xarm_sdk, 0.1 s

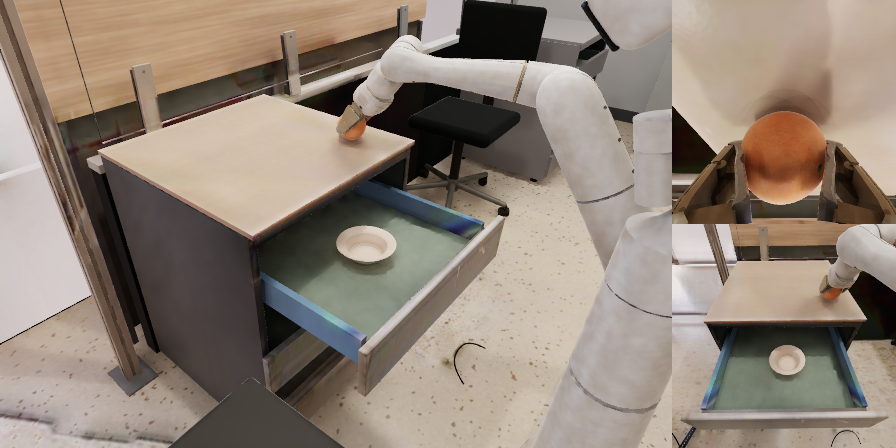R 794 -242 812, 57 -2 -82, 4 100 0, 72. Camera 66 770 1313, 51 -66 -56, -79 -61 0
arm.set_servo_cartesian([793.7, -242.4, 811.8, -179.7, 34.8, 178.2])
arm.set_gripper_position(349)

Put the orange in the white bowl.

arm.set_servo_cartesian([793.8, -242.8, 814.8, -179.7, 35.0, 178.1])
arm.set_gripper_position(153)
